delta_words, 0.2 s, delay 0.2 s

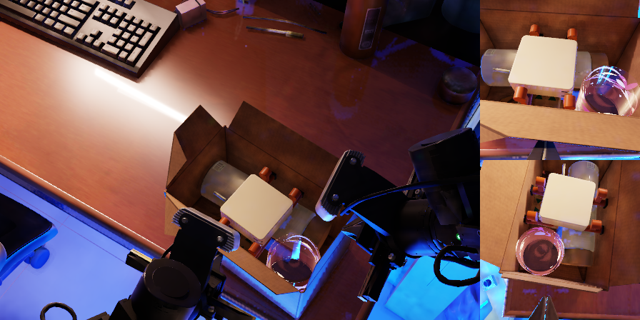R 122 648 291, -50 80 34, 47 -8 88, 0. L -41 715 283, 41 57 71, 87 -1 -50, 0. Camera 874, -1 86 52, 100 2 0

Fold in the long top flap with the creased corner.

R right 16 down 50 near 13 tipnear 1 ccw 3 tipleft 8 L right 29 up 11 away 37 tipleft 1
